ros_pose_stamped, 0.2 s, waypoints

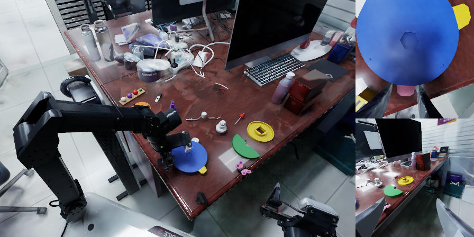R 241 -291 134, 100 2 -5, 2 -99 -11, 88. L 279 97 20, 13 -22 -97, -87 -50 -1, 45. Camera -43 -61 654, 61 24 -75, 36 -93 0
right_pose: {position: {x: 0.2414, y: -0.2913, z: 0.1335}, orientation: {x: -0.724, y: 0.031, z: -0.688, w: 0.046}}
right_gripper: {position: 0.0880}
left_pose: {position: {x: 0.2793, y: 0.0973, z: 0.0196}, orientation: {x: 0.858, y: -0.498, z: 0.113, w: 0.060}}
left_gripper: {position: 0.0449}

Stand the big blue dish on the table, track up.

left_pose: {position: {x: 0.2772, y: 0.0974, z: 0.0196}, orientation: {x: 0.857, y: -0.500, z: 0.111, w: 0.062}}
left_gripper: {position: 0.0442}
